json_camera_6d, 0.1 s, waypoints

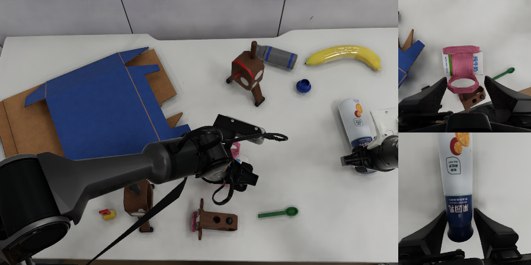R 378 58 856, 1 15 99, 99 -13 1, 55. L 41 79 786, 14 23 96, 93 31 -21, 83. Camera 851, -5 -40 -92
{"right": {"position": [0.378, 0.058, 0.856], "rotation": [-0.127, -0.980, 0.154, 0.992, -0.127, 0.005], "gripper": 0.055}, "left": {"position": [0.041, 0.079, 0.786], "rotation": [0.345, -0.923, 0.170, 0.928, 0.308, -0.210], "gripper": 0.083}}

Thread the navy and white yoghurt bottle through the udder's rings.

{"right": {"position": [0.376, 0.056, 0.857], "rotation": [-0.130, -0.980, 0.153, 0.991, -0.131, 0.005], "gripper": 0.013}, "left": {"position": [0.037, 0.084, 0.799], "rotation": [0.340, -0.921, 0.188, 0.933, 0.305, -0.192], "gripper": 0.042}}
